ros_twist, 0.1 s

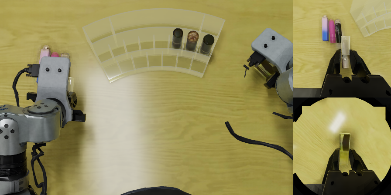R 306 -263 36, 14 12 -98, 60 -80 -1, 21. L 314 140 57, 43 -13 -89, -21 -98 4, 19. Camera 107 14 954, 20 -3 -98, -12 -99 0

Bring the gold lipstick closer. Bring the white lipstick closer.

right_twist: {linear: {x: -0.080, y: -0.003, z: 0.006}, angular: {x: -0.01, y: -0.02, z: 0.06}}
right_gripper: {position: 0.000}
left_twist: {linear: {x: -0.093, y: 0.088, z: 0.035}, angular: {x: -0.05, y: -0.19, z: -0.63}}
left_gripper: {position: 0.000}
